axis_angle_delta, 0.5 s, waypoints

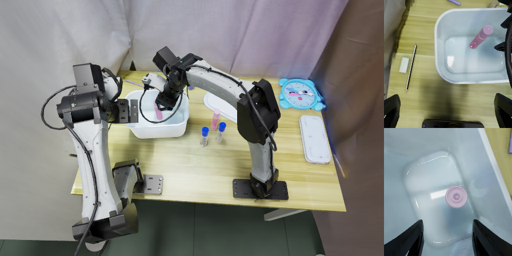R 280 145 143, 6 42 -91, 97 -25 -5, 53. L 162 260 252, 50 4 -87, 8 -100 0, 98. Camera -187 26 833, 47 1 -88, 4 -100 2

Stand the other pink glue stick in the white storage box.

right position: -2.3 -14.6 3.7; rotation: -0.11 0.05 -0.99 41.5; gripper: 5.4
left position: 0.0 0.0 0.0; rotation: -0.04 0.76 -0.64 0.1
